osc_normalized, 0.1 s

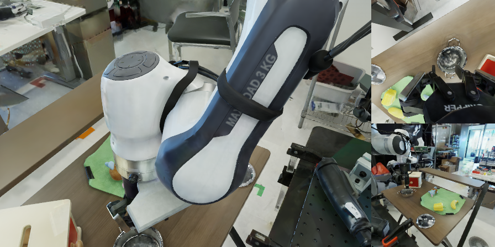R 536 205 90, 0 0 -100, 41 91 0, 55. Camera 300 456 620, 41 -65 -64, -85 -53 0

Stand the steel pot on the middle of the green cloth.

[-0.018, -0.027, -0.038, -0.001, 0.000, -0.019, -0.25]
